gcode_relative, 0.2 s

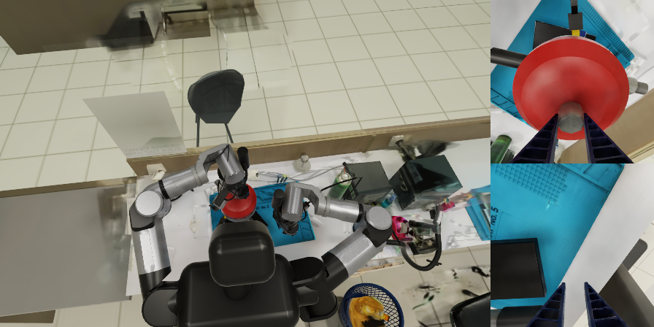R 249 -200 171, 0 0 -100, -87 -50 0, 23. L 379 -26 291, 1 -1 -100, 68 73 -1, 30. Camera -83 -35 1323, 50 -3 -86, -11 -99 -2

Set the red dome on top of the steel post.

T1 G91 G1 X0.0 Y0.0 Z0.0 A0.0 B0.0 C0.0 S22.6
T2 G91 G1 X0.1 Y0.0 Z-2.3 A0.0 B-0.1 C-5.7 S0.0
